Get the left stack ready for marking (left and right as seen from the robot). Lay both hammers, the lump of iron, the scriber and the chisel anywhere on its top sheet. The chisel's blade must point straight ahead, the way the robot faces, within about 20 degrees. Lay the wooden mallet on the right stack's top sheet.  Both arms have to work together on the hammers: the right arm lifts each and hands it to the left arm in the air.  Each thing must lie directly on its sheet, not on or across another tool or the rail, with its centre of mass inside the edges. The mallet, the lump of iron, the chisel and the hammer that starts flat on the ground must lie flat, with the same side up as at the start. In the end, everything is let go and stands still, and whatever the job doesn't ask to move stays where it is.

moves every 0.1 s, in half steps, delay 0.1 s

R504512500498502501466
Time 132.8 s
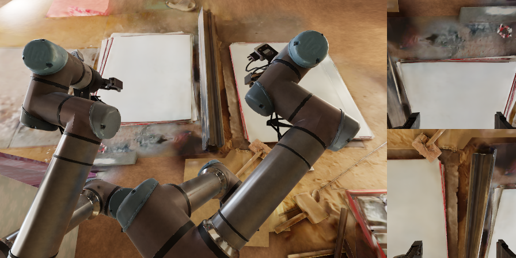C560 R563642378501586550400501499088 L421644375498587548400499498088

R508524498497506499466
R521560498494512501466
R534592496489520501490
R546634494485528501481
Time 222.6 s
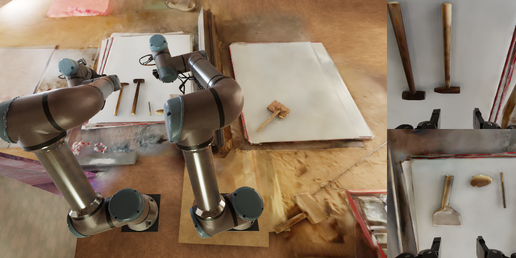C560 R462713452499597526400499498046 L362718460499583556400500498042

done
